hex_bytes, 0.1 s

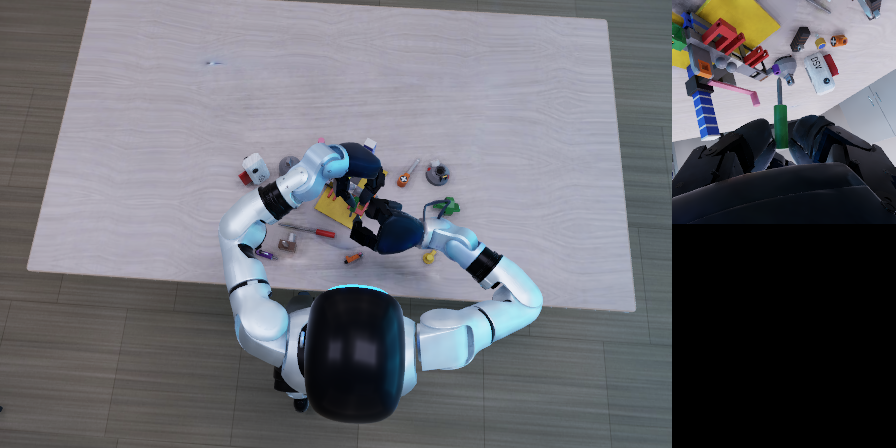R 53 789 204, -54 61 58, -84 -33 -44, 17, tips -16 77 126, -15 101 124, -51 51 53. L 43 784 233, -5 84 -54, 88 29 37, 12, tips 1 73 124, 2 91 129, 43 43 56. Camera 996, 0 97 23, 100 0 0

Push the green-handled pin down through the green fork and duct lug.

7F67C97B181C81E845C0B800800800800800800800800800800800800800800800FFF800800800800800800800800800
